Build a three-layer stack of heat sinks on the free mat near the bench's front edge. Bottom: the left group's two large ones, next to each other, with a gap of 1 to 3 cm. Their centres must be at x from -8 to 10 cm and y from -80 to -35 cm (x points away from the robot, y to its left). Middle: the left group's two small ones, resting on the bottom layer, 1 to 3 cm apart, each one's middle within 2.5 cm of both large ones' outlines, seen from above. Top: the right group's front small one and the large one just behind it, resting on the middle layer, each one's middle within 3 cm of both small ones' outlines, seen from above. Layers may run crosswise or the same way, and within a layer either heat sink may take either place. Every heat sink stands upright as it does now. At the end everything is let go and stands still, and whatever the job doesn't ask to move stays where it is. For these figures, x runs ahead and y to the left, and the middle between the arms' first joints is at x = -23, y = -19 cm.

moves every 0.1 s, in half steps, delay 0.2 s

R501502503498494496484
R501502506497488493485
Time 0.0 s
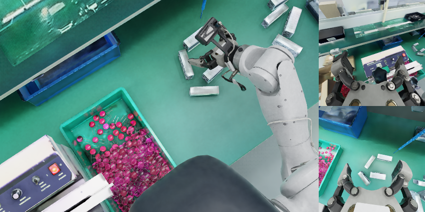C578 R530769355436559549561502579121e598759257 L385696224477525594597500524121e446740145

R501508520496470478475
R503516528492452466482
R508522544496444459474e552424644
R512530549503442456482e544410639
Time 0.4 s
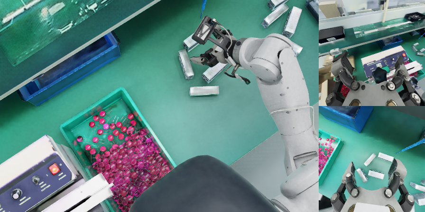C578 R529772356436570531542499591092e601754269 L385696224477525594597500524121e446740145

R519544547507446454476
R514546543508452460484
R505544535510458468489e494434573
R503540531510462471500e523396581
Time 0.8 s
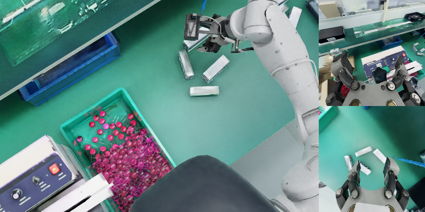C578 R531780363449585511505490599066e605741291 L385696224477525594597500524121e446740145

R517544531514464469500
R525544538517464468500
R525548538521460469500e478404557
R517550543526456469500e461430546
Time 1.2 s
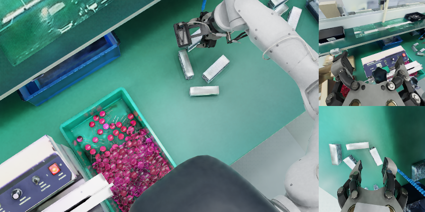C578 R530789368463593506475484595060e605725305 L385696224477525594597500524121e446740145

R515548539525460474500
R506540531522466479500
R500526514512480489500
R498514503505492496500
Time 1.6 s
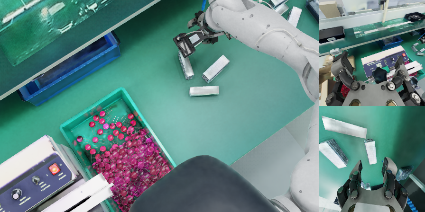C578 R533799375479597514445477580060e600714312 L385696224477525594597500524121e446740145

R499504504e493482507
Re494482508
R502498504
hold
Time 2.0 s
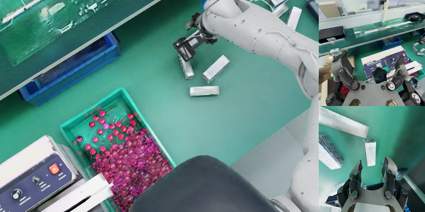C578 R533802376481597516439476576060e597713313 L385696224477525594597500524121e446740145

hold
hold
hold
hold
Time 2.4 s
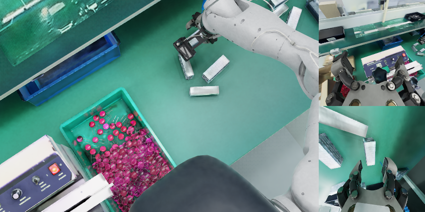C578 R533802376482597517439475575060e597712314 L385696224477525594597500524121e446740145

hold
R499520502
R498542503
R501558498
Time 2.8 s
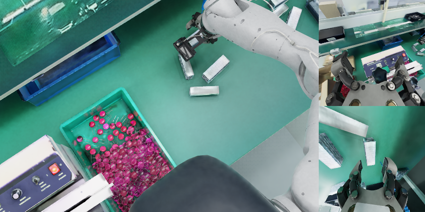C578 R533803377481597517439475575060e596713314 L385696224477525594597500524121e446740145

R501560496
R501542496e475504505
R501526496e482494505
R502508501
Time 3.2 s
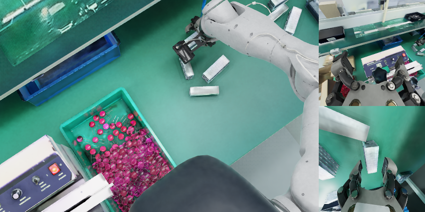C578 R533814376481597517440475576060e592715314 L385696224477525594597500524121e446740145

hold
R498500499500500500460
R497500501500500500460
R497500501500500500460
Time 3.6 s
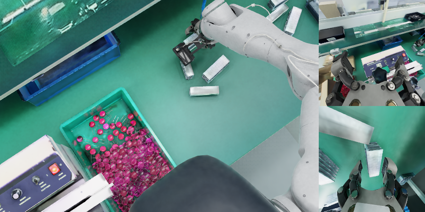C578 R533815377482597517439476576053e591715314 L385696224477525594597500524121e446740145

R498502499500500500464e495492504
R498502499500500500464e495492504
R498500499500498500464
hold
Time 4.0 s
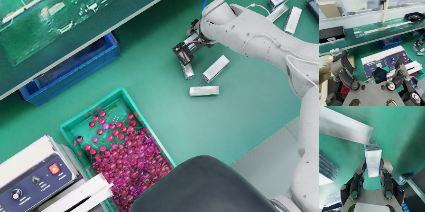C578 R533815377482597517440475576036e590714315 L385696224477525594597500524121e446740145

hold
R500484500
R500468500
R506434495500506500490
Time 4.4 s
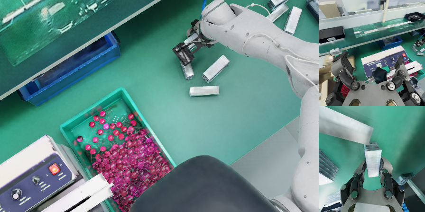C578 R533814376482597517439476575036e591713315 L385696224477525594597500524121e446740145

R511410488500510500490
R538430451499528502490
R565462418498546499490
R590492385495556497490e607476457
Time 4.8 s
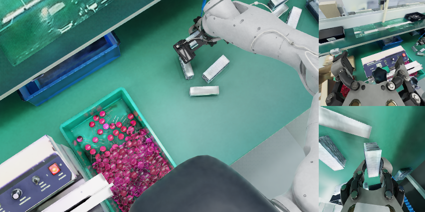C578 R535802373484597518445476580036e599708314 L385696224477525594597500524121e446740145

R596498377494562498490
R600502370491562499490
R602502371491562499490
R599512372492560497490
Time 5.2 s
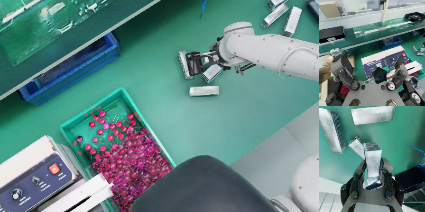C578 R553799349493598520490479597036e620703304 L385696224477525594597500524121e446740145

R597520375494560498490
R580540393493550500490
R568556411493540500490
R543544444496524499490
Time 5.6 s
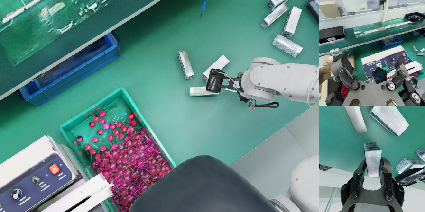C578 R569802328501598518528482594036e632698296 L385696224477525594597500524121e446740145

R524526468497510498490
R507510490
R503504492
hold
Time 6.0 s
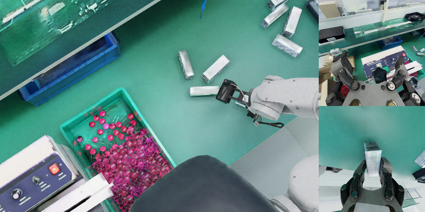C578 R577809319504599516542484589036e634697293 L385696224477525594597500524121e446740145

hold
R501510498
R501518498
R503522499
R503524499
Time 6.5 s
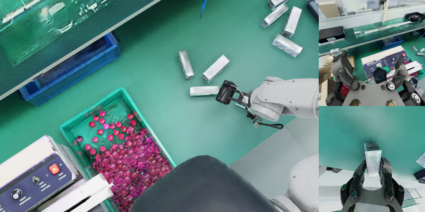C578 R577810318503599516542484589036e634698293 L385696224477525594597500524121e446740145

R501518498
R501510498
R500504500
hold
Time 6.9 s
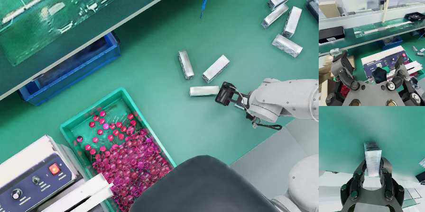C578 R577814318504599516542484589036e632700295 L385696224477525594597500524121e446740145

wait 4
R500500500500500500514
R500500500500500500511
R500484500500500500509
R500468500
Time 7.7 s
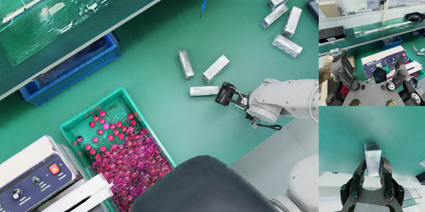C578 R577814318504599515542484589045e633699294 L385696224477525594597500524121e446740145

R494436505501494503500
R489414512501490503500
R471434539500470507511
R453466555498448511511
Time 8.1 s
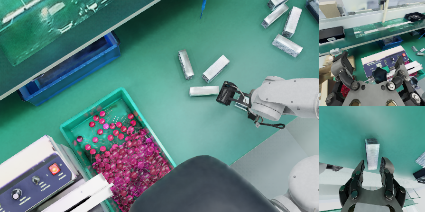C578 R577806318503599514540485591046e634697292 L385696224477525594597500524121e446740145

R447488568496438509507
R440496570494434508500
R439500575494432508500
R438502574493432507500
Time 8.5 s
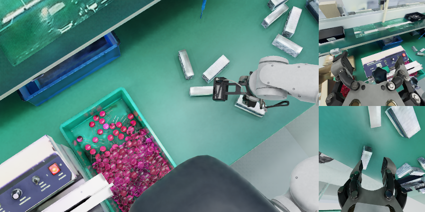C578 R568800327492599509502491600056e633697293 L385696224477525594597500524121e446740145

R438504574491434506500
R434504572489434505500
R445504559493446503500e419506556
R453502548494458501500e410458562
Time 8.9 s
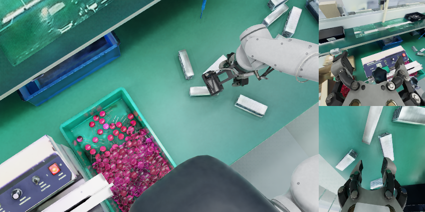C578 R556801340486599496452497588056e623701303 L385696224477525594597500524121e446740145

R476498532497474498500
R491490530502486497500
R497496512
hold
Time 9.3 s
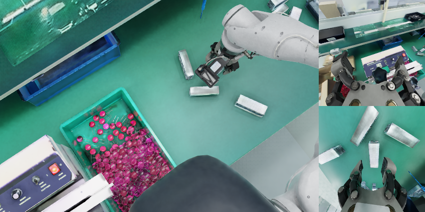C578 R548802349487598488431500572056e609698312 L385696224477525594597500524121e446740145

hold
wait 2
R499520502
R498542503
R500558500
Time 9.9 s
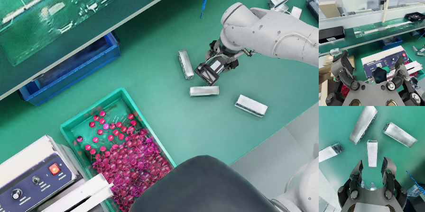C578 R548803349487598488431499572056e606699313 L385696224477525594597500524121e446740145

R502562497
R502544497e469504510
R503526495e474494509
R502508501
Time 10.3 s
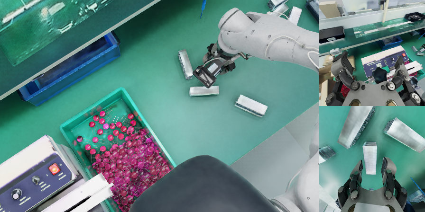C578 R548814349487598488431500572056e602701315 L385696224477525594597500524121e446740145

hold
R497500501499500502460
R497500501499500502460
R502502501500500500460e489488505
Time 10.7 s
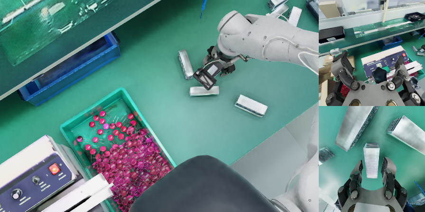C578 R548815349488598488430500572050e599701316 L385696224477525594597500524121e446740145

R500502500500500500464e489488505
R502502501501498498464
R502502501500500500464
R500486500
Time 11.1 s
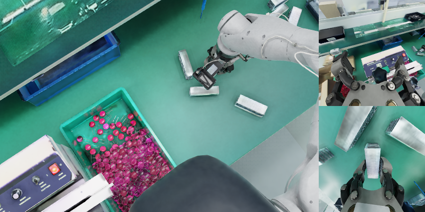C578 R548815349487598488430500572036e598699316 L385696224477525594597500524121e446740145

R500470500
R502434497500504500490
R506408495500510500490
R523426487502532504490
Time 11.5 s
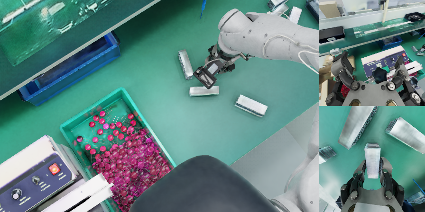C578 R549809349489599488431501573036e603696315 L385696224477525594597500524121e446740145

R543456476501552506490e582474461
R564484459498562503490e587488450
R569494460499568502490
R569502455499570502490
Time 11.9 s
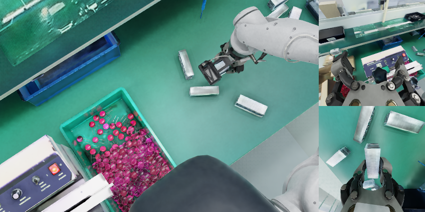C578 R555799345485599492453500588035e615692309 L385696224477525594597500524121e446740145

R569504455499570502490
R568506454498568503490
R564506456499568504490
R554506464501556503490
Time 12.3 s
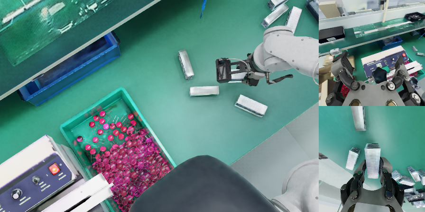C578 R570800338484599501503499600035e631694296 L385696224477525594597500524121e446740145

R541504468498544503490
R525502481499528502490
R511500491501514503490e509494487
Re501490498
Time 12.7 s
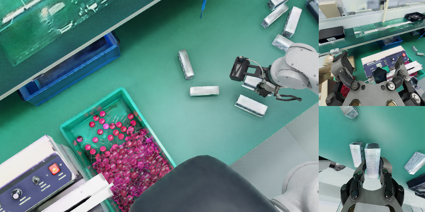C578 R580801331485599507539500592035e641698283 L385696224477525594597500524121e446740145

hold
hold
R495498504
R495498504
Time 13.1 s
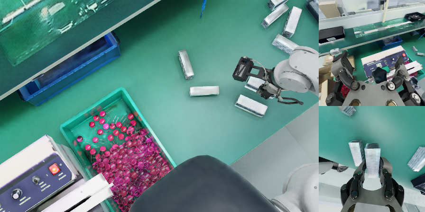C578 R582801330484599507543500590035e642697281 L385696224477525594597500524121e446740145

hold
hold
hold
R503520499
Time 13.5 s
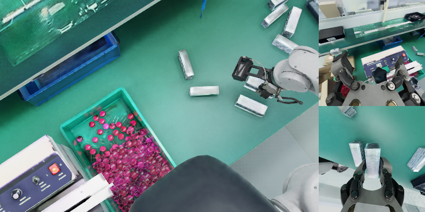C578 R581801330484598508543500590035e641697283 L385696224477525594597500524121e446740145

R506542499
R511560495
R509562494
R507544493
R506526495
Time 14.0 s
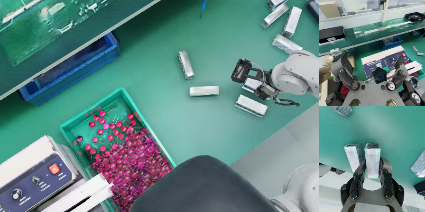C578 R581809331483598508543500590035e639696286 L385696224477525594597500524121e446740145

R502512497
R504506498
hold
hold
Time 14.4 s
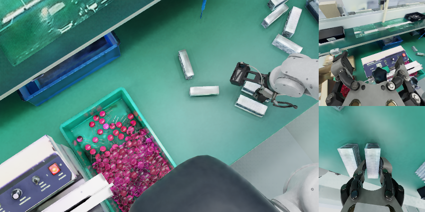C578 R582814330483598508543500590035e636696290 L385696224477525594597500524121e446740145

hold
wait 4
R500500500500500500514
R500498500500500500508
R500484500500500500506
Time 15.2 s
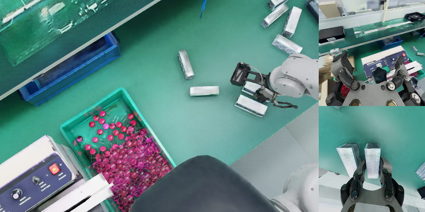C578 R582814330484598508543500590036e637696290 L385696224477525594597500524121e446740145

R499468502
R486436507502504501500
R478412511502506504500
R436434529508522513507
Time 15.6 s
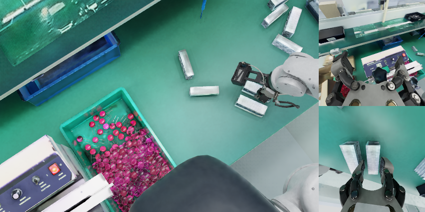C578 R583808329486599507544500590043e638696287 L385696224477525594597500524121e446740145

R408466544514536519507
R386488543514538519505
R378498545515542517500
R375504545517542514500
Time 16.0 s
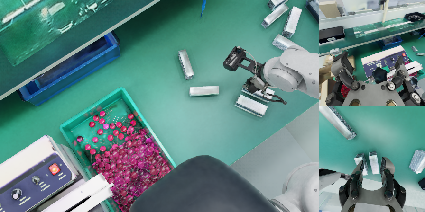C578 R569799336478596517561500579049e637696288 L385696224477525594597500524121e446740145

R377508542518540512500
R375510541518538512500e400534572
R375512541519538511500e397556558
R395516526513534509500
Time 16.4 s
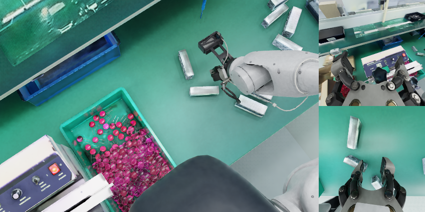C578 R542799349477588541587499550049e618697306 L385696224477525594597500524121e446740145

R412514515511526505500
R444508511508514503500
R467504502503504502500
R491502503
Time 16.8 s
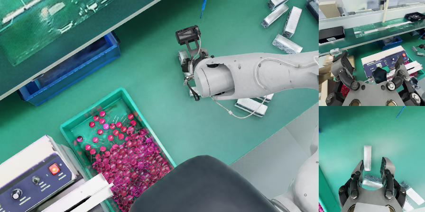C578 R525801354483583553595500532049e604705313 L385696224477525594597500524121e446740145

R494500501
hold
hold
hold
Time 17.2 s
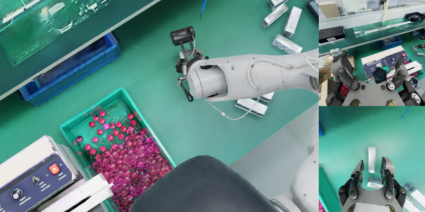C578 R524802355483583553595500531049e601708314 L385696224477525594597500524121e446740145

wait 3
R500520500
R499542497500502500500
R500558493
R497562493
R501542496
R501524498
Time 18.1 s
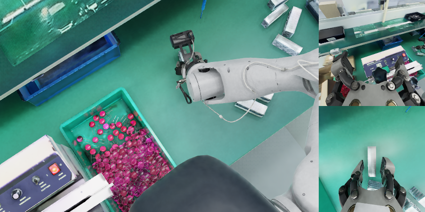C578 R524811354484583554596500530049e598712313 L385696224477525594597500524121e446740145

R500510500
R500506500e491490506
R498502499500500500460e490486508
R499498502500500500460
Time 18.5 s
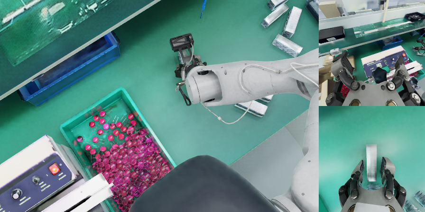C578 R524815354484583553596500529049e596713313 L385696224477525594597500524121e446740145

R499498502500500500462
R500500500500498500474
R500500500500500500474
R502500501500500500474
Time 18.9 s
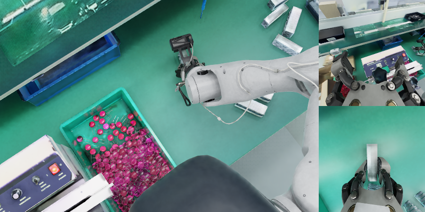C578 R524814354484583553596500529026e595712314 L385696224477525594597500524121e446740145

hold
R500484500
R500468500
R507432497502504501490
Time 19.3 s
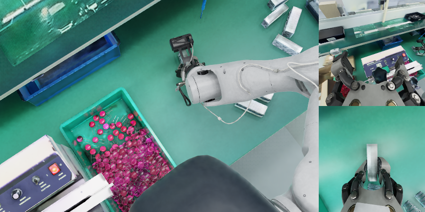C578 R524814354484583553596500529026e596712314 L385696224477525594597500524121e446740145

R517402492502508501490
R552416473501524503490
R592446454501540503490
R626482436499548497490
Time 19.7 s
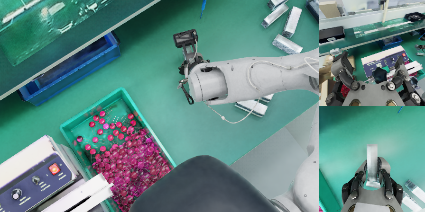C578 R529799352488583555598501520026e604705313 L385696224477525594597500524121e446740145

R634494431500552500490
R635510425498554499490
R633514426497554501490
R608512438497544501490
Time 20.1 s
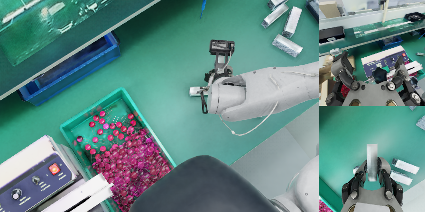C578 R555797339510582556598500482026e615701308 L385696224477525594597500524121e446740145

R590508450498536499490
R555506469498520499490
R530506481498508499490
R510502492
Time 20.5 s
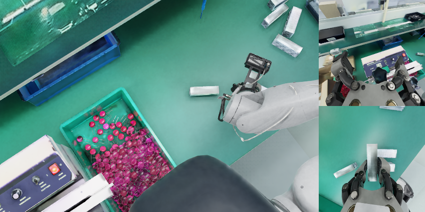C578 R573798329524583551591500458026e623701303 L385696224477525594597500524121e446740145

R503500495e497494505
Re494494505
hold
hold
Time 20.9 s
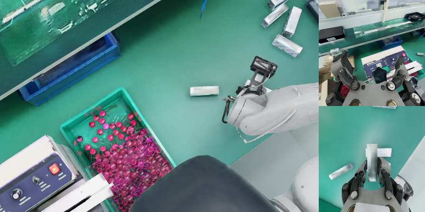C578 R575799328525583550590500456026e624701302 L385696224477525594597500524121e446740145

hold
hold
R499508497
R498516496500502500490
R502522497
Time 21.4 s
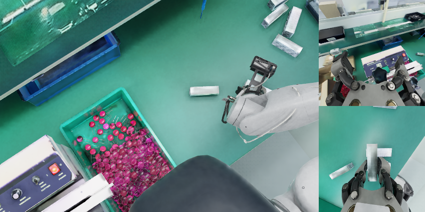C578 R575799328524583550590500457026e623701303 L385696224477525594597500524121e446740145

R501524498
R503518499
R503510499
R504504501
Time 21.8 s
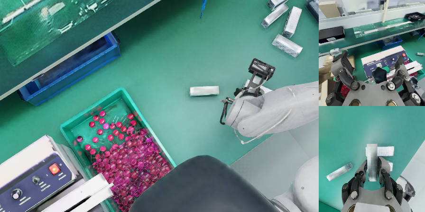C578 R574802327524583550590500456026e621702304 L385696224477525594597500524121e446740145

R503502499
R503502502
hold
hold
hold
